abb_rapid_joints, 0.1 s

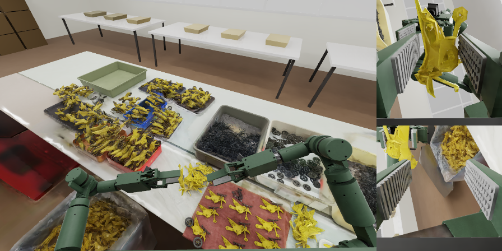R joints 126 -82 69 98 77 -91 -146, 407 -99 303, -7 88 -47, 21 -45 -87, 57. L joints -96 -118 75 -89 -76 103 8, 413 25 318, 0 -97 25, -15 25 96, 40. Torso joints 246. Base. Camera 112 1 834, 74 -2 -67, -1 -100 1
T_ROB_R: MoveAbsJ [125.9,-82.3,69.1,98.2,77.5,-91.1,-146.3], vmax, fine, tool0;
T_ROB_R: g_MoveTo 56.9;
T_ROB_L: MoveAbsJ [-95.6,-117.9,74.6,-88.7,-76.0,103.4,8.1], vmax, fine, tool0;
T_ROB_L: g_MoveTo 39.8;
Set_torso [246.0];
Set_base [0.0,0.0,0.0];

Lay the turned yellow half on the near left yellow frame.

T_ROB_R: MoveAbsJ [125.9,-86.2,71.5,94.2,78.4,-85.9,-146.0], vmax, fine, tool0;
T_ROB_R: g_MoveTo 58.4;
T_ROB_L: g_MoveTo 35.8;
